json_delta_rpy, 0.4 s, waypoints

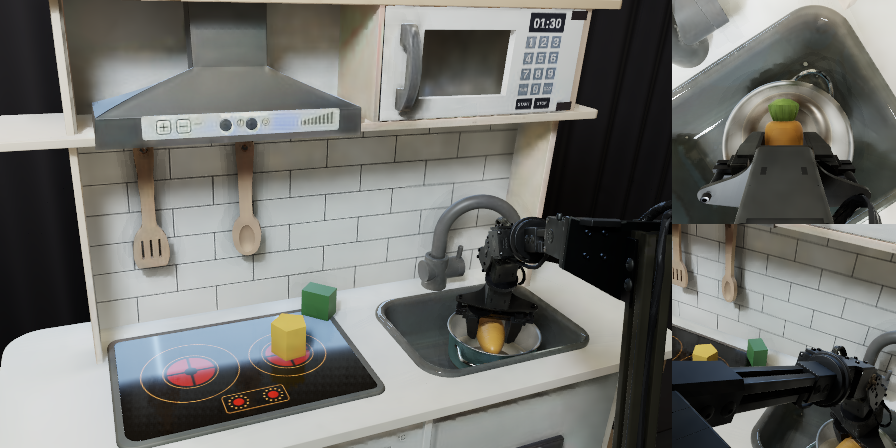R 350 -173 53, 26 -20 -94, -60 -80 0, 36. Camera -185 331 480, 83 -42 -38, -44 -90 4

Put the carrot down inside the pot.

{"arm": {"position": {"x": -3.2, "y": -5.9, "z": -17.8}, "rotation": {"roll": 0.5, "pitch": 0.5, "yaw": -1.1}, "grip": 0.00}}
